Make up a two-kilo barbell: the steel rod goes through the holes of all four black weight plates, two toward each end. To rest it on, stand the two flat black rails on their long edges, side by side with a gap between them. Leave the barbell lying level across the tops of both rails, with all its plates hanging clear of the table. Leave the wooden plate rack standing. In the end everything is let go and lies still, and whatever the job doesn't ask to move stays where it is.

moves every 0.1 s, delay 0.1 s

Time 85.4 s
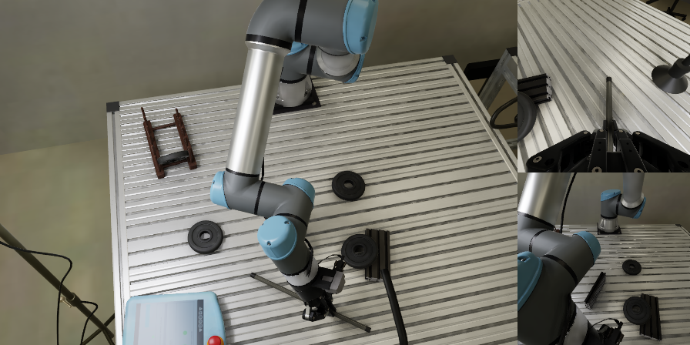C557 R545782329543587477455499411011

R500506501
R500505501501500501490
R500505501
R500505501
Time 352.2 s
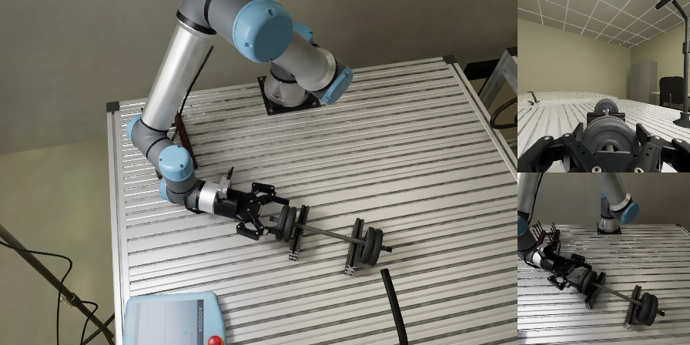C557 R522763382595500469469500405085

hold
hold
hold
hold
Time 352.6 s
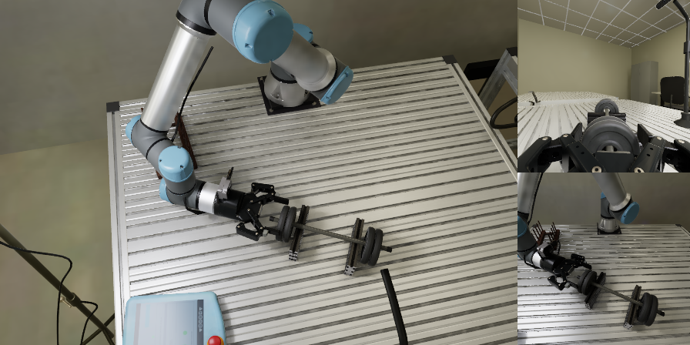C557 R522763382595499470470500405088

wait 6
R498494501
R497489501
R488472504
R479457506
R468450509502500508500
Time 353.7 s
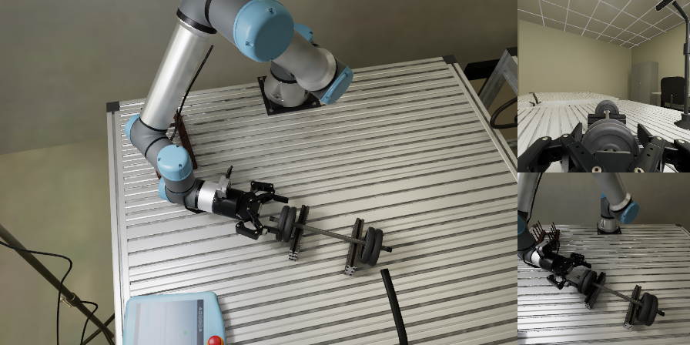C557 R521761382595499470470500405088

R461448511504500516500
R457450512507500523500
R456453513508500528500
R459459512509501530500
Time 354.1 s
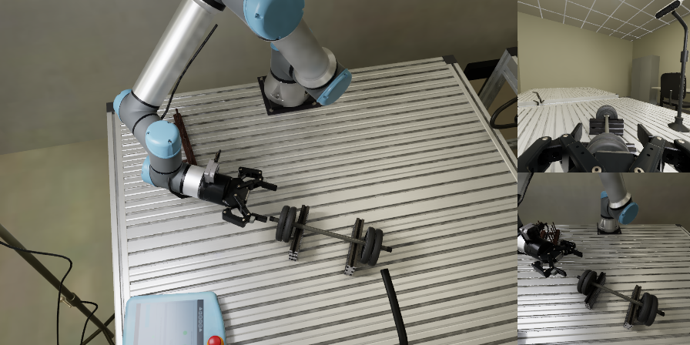C557 R513749385595510471470500404088

R462463512509501532500
R472473508507501525500
R481482506505501517500
R489490503503501510500
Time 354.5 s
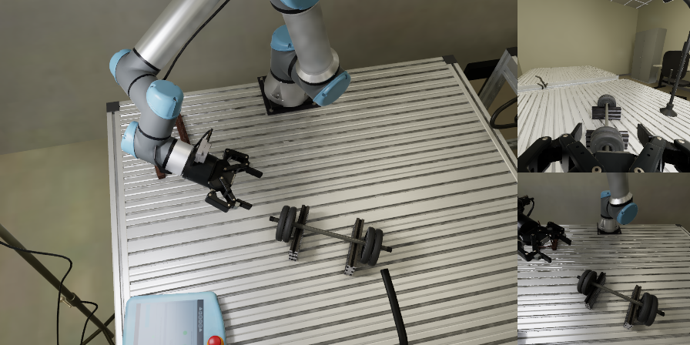C557 R504740388590534472470500404088

R494495502501500505500
R497497501
R498498501
R499498500
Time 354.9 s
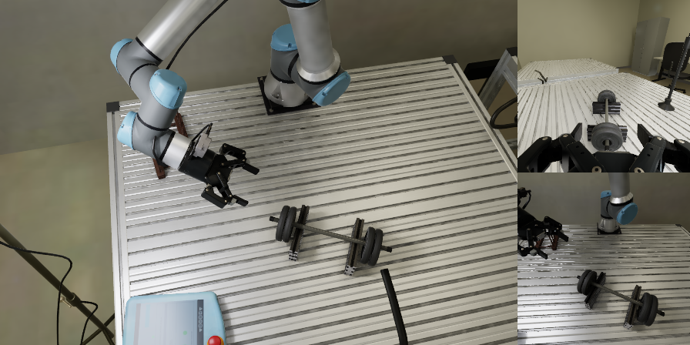C557 R502738388587540473470500405088

hold
hold
hold
hold
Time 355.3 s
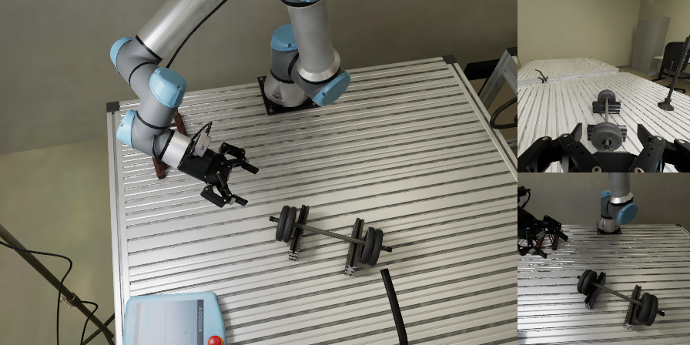C557 R502738388587541473470500405088

hold
hold
hold
hold
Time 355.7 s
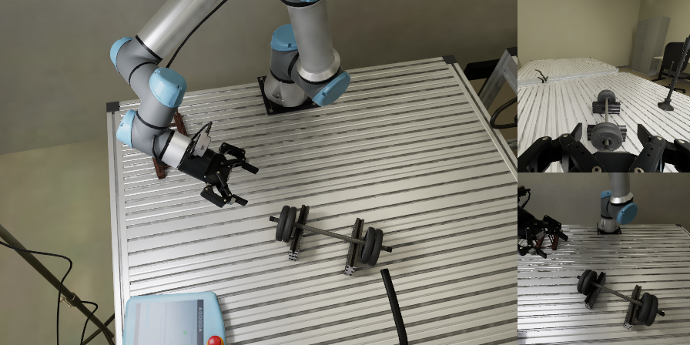C557 R502738388587541473470500405088

hold
hold
hold
hold
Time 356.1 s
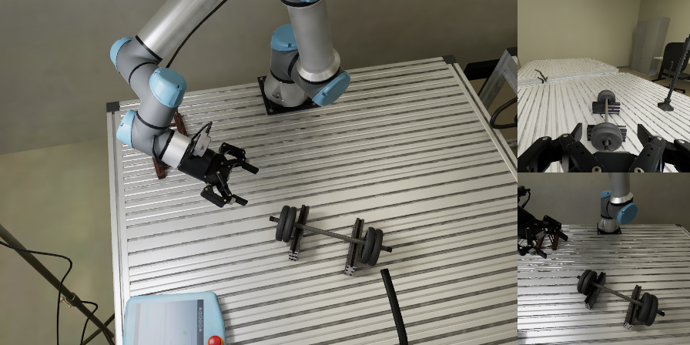C557 R502738388587540473470500405088

hold
hold
hold
hold
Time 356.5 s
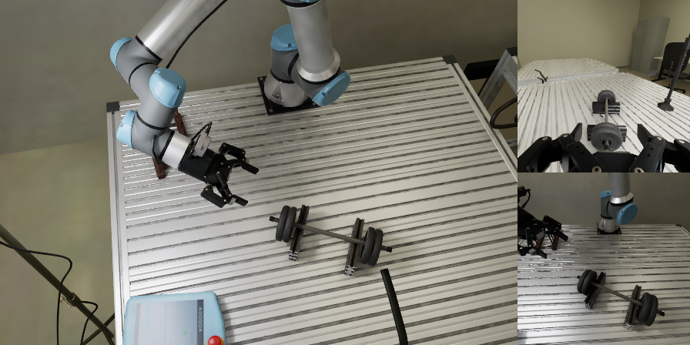C557 R502738388587540473470500405088

done
